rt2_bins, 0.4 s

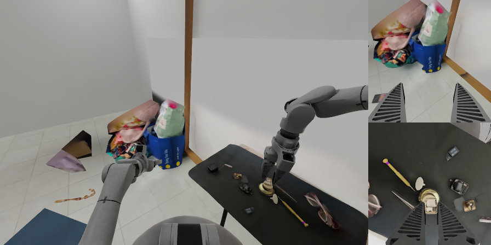R 320 -353 61, 1 0 -100, 38 93 0, 30. L 517 221 -32, 77 -3 -63, -1 -100 4, 119. Base. Camera -125 24 602, 87 0 -50, 0 -100 1

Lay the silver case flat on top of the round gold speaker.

0 127 126 123 128 128 128 199 128 128 128 128 128 128 2 128 128 128
